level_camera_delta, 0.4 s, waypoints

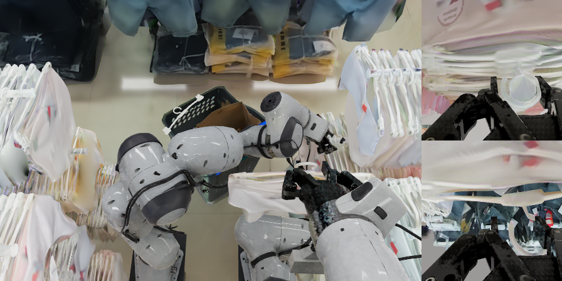R 183 614 273, 2 61 79, -100 1 2, 46. L 392 1045 558, 69 72 2, -3 1 100, 47. Camera 1996, -1 88 48, 100 1 0

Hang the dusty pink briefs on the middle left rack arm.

R499501500500500500460 L495497500500500500460
